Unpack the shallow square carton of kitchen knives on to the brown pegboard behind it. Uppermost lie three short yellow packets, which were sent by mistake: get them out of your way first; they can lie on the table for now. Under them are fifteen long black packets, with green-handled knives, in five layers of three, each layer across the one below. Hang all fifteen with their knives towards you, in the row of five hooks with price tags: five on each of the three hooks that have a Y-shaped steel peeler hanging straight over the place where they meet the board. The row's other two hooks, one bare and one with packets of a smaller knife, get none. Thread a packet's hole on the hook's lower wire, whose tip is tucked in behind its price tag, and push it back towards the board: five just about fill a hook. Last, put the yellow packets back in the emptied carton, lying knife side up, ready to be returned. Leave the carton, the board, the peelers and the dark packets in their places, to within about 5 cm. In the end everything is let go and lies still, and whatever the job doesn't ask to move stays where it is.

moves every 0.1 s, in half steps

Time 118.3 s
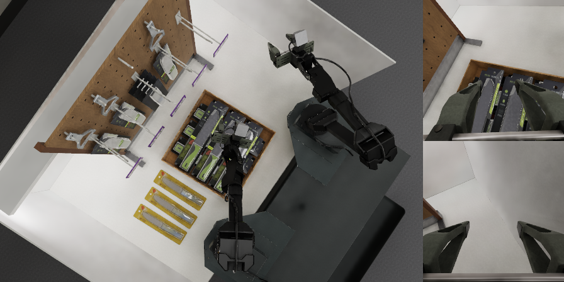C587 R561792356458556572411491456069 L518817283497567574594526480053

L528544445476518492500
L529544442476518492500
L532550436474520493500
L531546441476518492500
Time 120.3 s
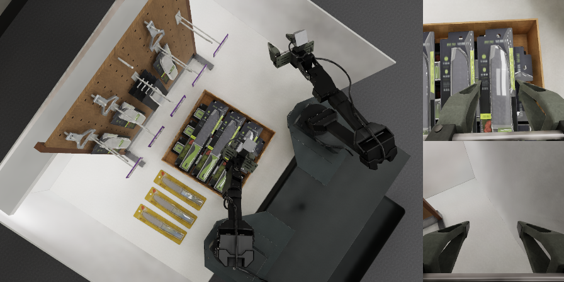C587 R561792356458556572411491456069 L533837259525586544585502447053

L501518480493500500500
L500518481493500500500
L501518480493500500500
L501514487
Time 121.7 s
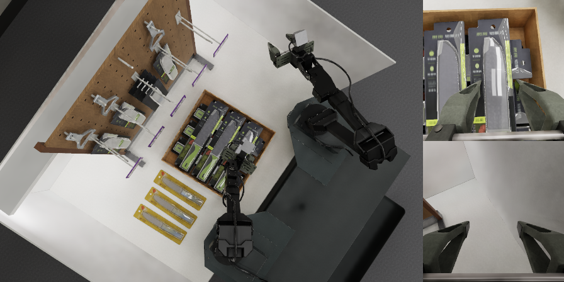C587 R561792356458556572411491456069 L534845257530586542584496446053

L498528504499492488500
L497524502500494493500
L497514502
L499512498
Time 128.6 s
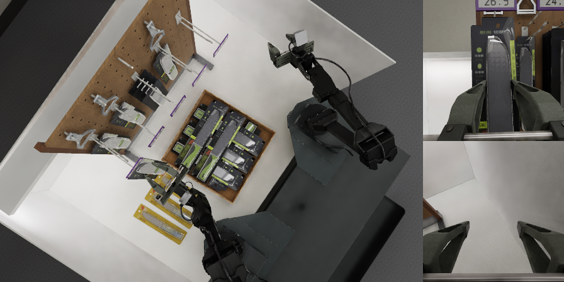C587 R561792356458556572411491456069 L448769240425462554558500581038

L479464512506500508490
L484478505
L487486506
L486496504
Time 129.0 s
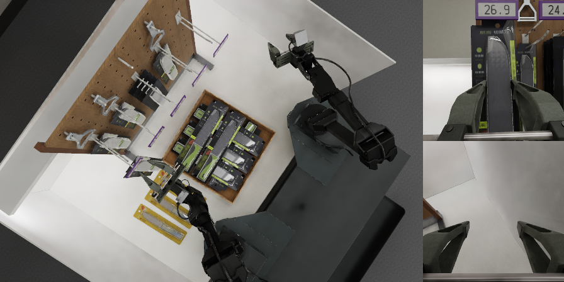C587 R561792356458556572411491456069 L445765242426459554559499581038

L485498503
L488502501
L491504501
L493508500
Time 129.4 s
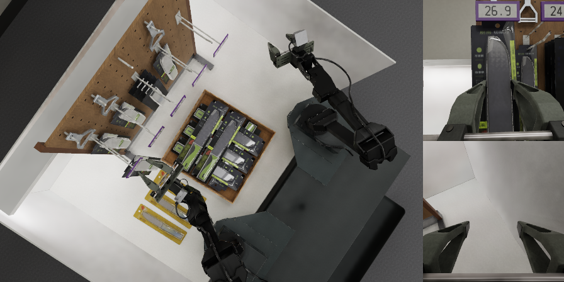C587 R561792356458556572411491456069 L444764242426459553559499581038

L493508500
L494508499
L494510499
L496510501
L498508501
hold
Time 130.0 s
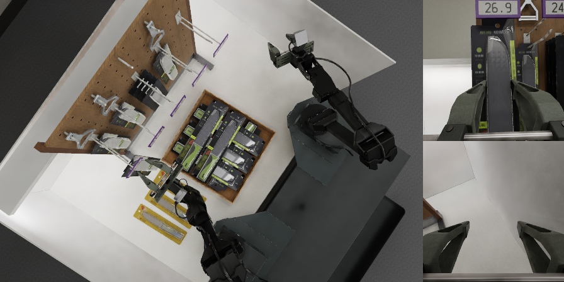C587 R561792356458556572411491456069 L444764242426459553558500581038

hold
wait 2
L497502499498500501490
L498506497496500501490
L494506499
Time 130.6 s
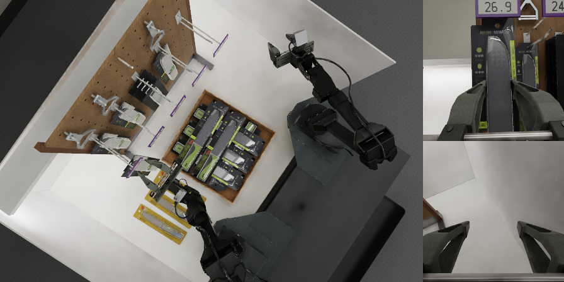C587 R561792356458556572411491456069 L443765242426459554558501581038

L491504504
L490506507
L488500508
L487504509
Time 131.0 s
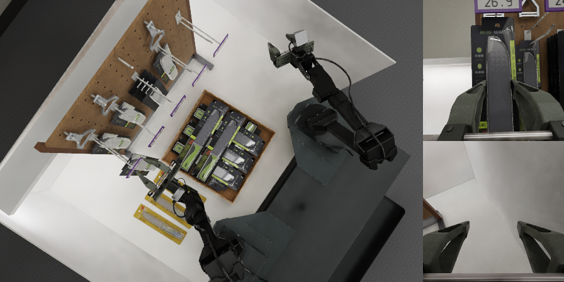C587 R561792356458556572411491456069 L442766243426460554558502581038

L487504509
L483508511
L483508514
L477508515
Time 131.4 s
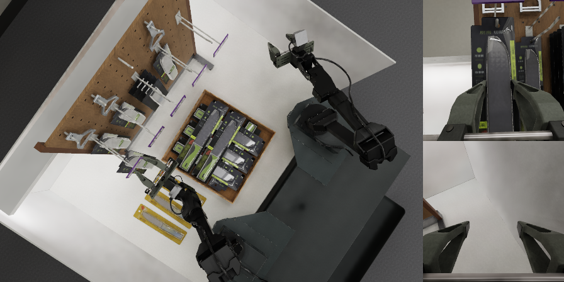C587 R561792356458556572411491456069 L439767245426460554558503581038

L473508518503500501490
L457506529504500502490
L448502537505500504490
L454500528
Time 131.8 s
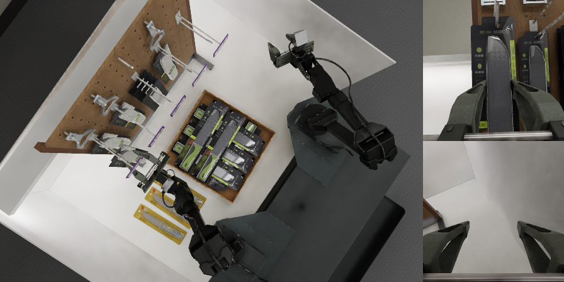C587 R561792356458556572411491456069 L432768250427457553558503582038

L459500525504500502490
L463500524
L469498523504502502490
L473500518
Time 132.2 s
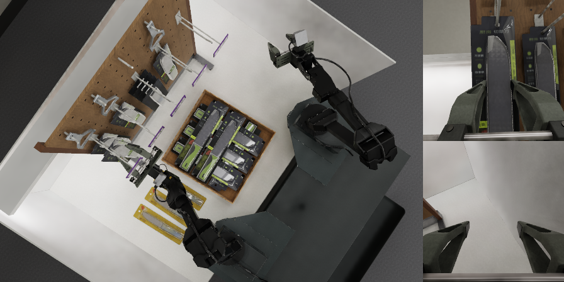C587 R561792356458556572411491456069 L426768255428455553558502581038

L477500515
L479500512
L484498508
L484498508503500501490
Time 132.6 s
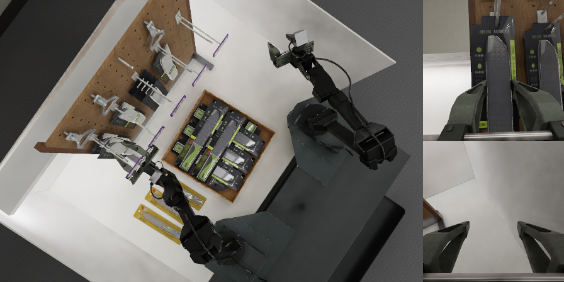C587 R561792356458556572411491456069 L423768257428454553558503581038

L484498508
L488500508
L492498506
L493500504
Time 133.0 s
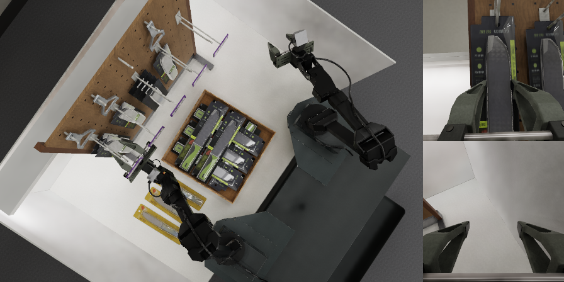C587 R561792356458556572411491456069 L421768258429453552558502582038

L494498502
L496500501
hold
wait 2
L499498498502500499517
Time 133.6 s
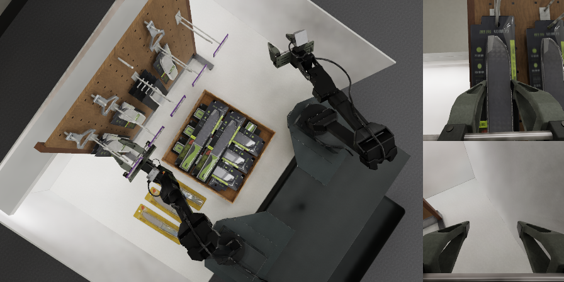C587 R561792356458556572411491456069 L421768258429453552558502581038

L499500498502500499517
L499500498500500500514
hold
hold
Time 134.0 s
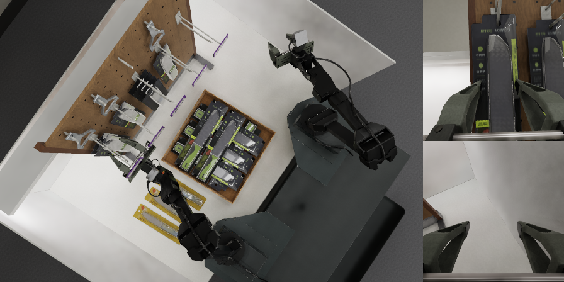C587 R561792356458556572411491456069 L420768258428454552558502581053

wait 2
L518502488
L537504476
L559516487492504496500
L574522506486508493500
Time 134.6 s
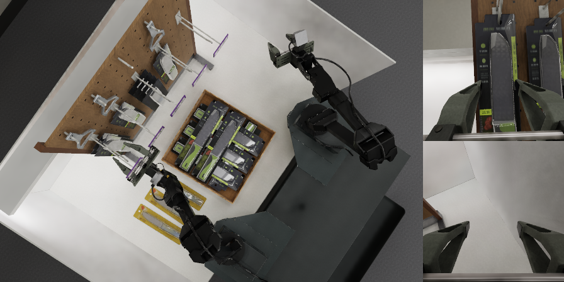C587 R561792356458556572411491456069 L425772255427457553558503581053

L563520516485510496500
L560524525478512493500
L559530528473510492500
L559526531475510490500
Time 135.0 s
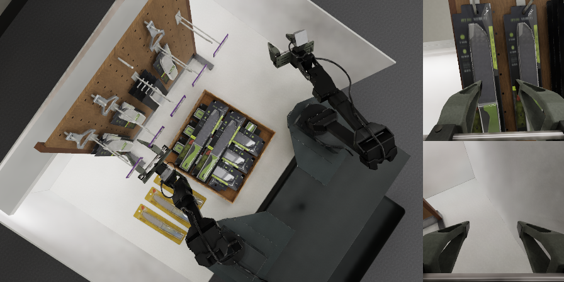C587 R561792356458556572411491456069 L434778259428469562563511577053

L565532536472514490500
L566536535469514489500
L555528526476512492500
L561530527473512492500
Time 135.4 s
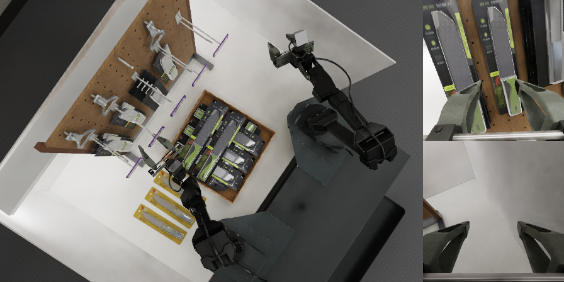C587 R561792356458556572411491456069 L444784265432485571569519570053

L566532528467514490500
L556524523474512493500
L560524522474514493500
L565532522466516492500
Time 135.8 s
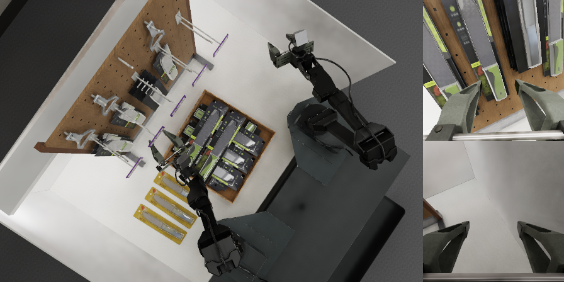C587 R561792356458556572411491456069 L452790269436502577574528561053

L552524516474512493500
L558526515474514493500
L562530514468516492500
L573536516463520488500
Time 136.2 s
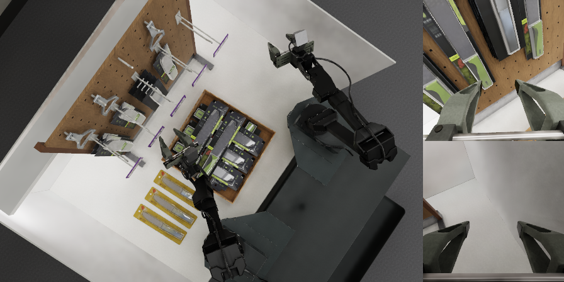C587 R561792356458556572411491456069 L462796271443520580580535548053

L579538517462524487500
L576534517461524485500
L571530517464524485500
L570530516467526483500
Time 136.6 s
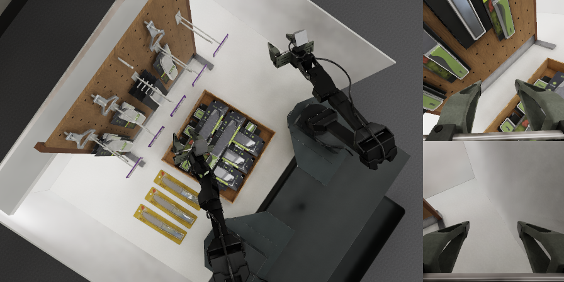C587 R561792356458556572411491456069 L474804273458545579589537527053

L569532517467528483500
L569534514469530482500
L569534514472530483500
L569540510472532483500
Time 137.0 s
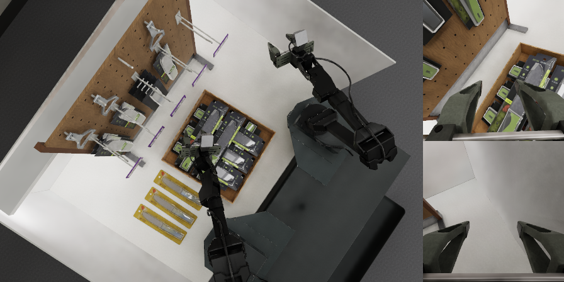C587 R561792356458556572411491456069 L485811274476564573595530505053

L570548509470534484500
L570556504472536483500
L572556500472536480500
L573558497476532475500
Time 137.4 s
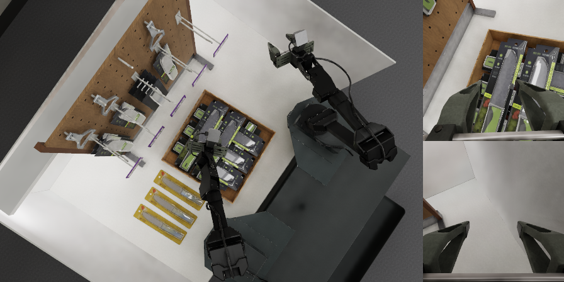C587 R561792356458556572411491456069 L496821273498578563596519480053

L569556495477532477500
L548538497486522486500
L544536495488522486500
L548538492488524486500
